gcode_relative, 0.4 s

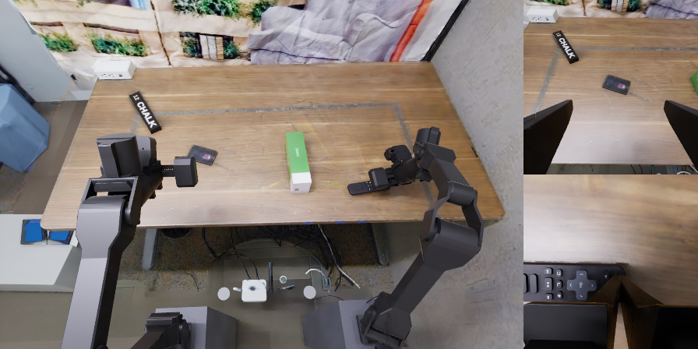R 419 -399 33, 28 5 -96, 14 -99 -1, 0. L 353 248 294, 78 -1 -62, -1 -100 0, 85. Camera 8 26 828, 49 -1 -87, -4 -100 -1

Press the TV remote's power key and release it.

T1 G91 G1 X-15.0 Y5.7 Z39.2 A-0.1 B-0.2 C0.0 S50.2
T2 G91 G1 X0.0 Y0.0 Z0.0 A0.0 B0.0 C0.0 S85.8
